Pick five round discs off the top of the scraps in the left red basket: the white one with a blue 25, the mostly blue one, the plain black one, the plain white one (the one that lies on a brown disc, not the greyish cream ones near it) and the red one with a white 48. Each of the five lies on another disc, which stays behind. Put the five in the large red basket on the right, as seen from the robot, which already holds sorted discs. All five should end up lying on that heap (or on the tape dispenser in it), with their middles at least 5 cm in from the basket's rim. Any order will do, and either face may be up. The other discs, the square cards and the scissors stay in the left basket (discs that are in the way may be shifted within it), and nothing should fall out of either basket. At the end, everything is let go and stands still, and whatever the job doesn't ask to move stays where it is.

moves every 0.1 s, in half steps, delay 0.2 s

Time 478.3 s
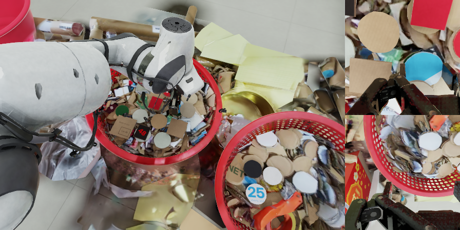C561 R603621264516586548406498535088e535581128 L503676354500600500515500599055e437562266

L553416464498480501490
L562432459498482501490
L570436456499482503490
L566450457501484502490
L556462465501486502490
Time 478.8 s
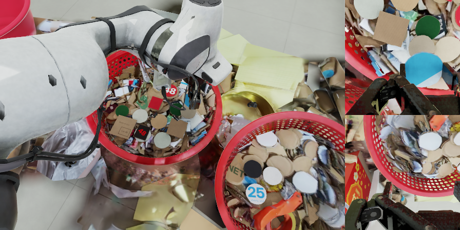C561 R603621264516586548406498535088e535581128 L517655345500600500498500600055e436559260

L550474471498486501490
L553476470498486501490
L558474466500488500490
L558478464501488502490
L556482465501486502490
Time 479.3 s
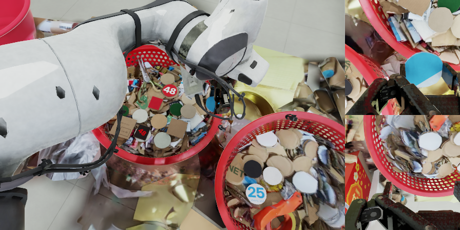C561 R603621264516586548406498535088e535581128 L532646336500600500485500599055e440560260

L558486466499486503490
L558486466500488500490
L558490466501488502490
L558494466501488502490
L558496466501488502490
